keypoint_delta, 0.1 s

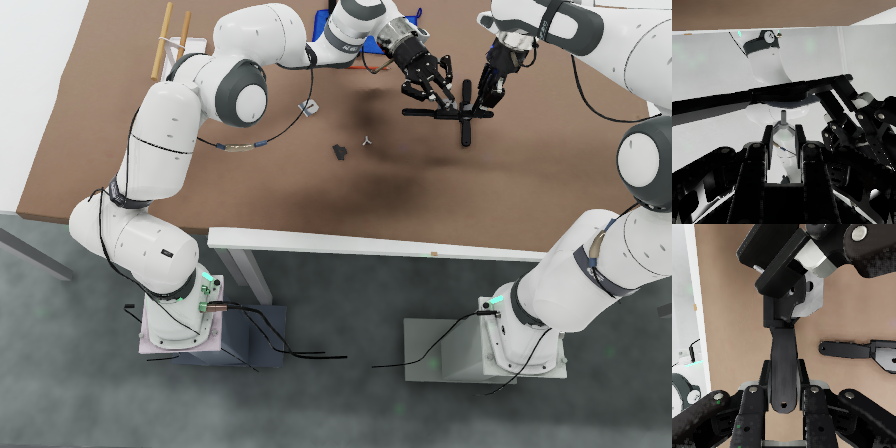R 338 957 673, -23 89 -38, 11 42 90, 24. L 258 935 683, 54 8 -84, 83 -21 52, 23. Camera 1114, 1 93 37, 100 -1 0

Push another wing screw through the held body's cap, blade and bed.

R500500500502510521497490479 L502506499483505491522495514
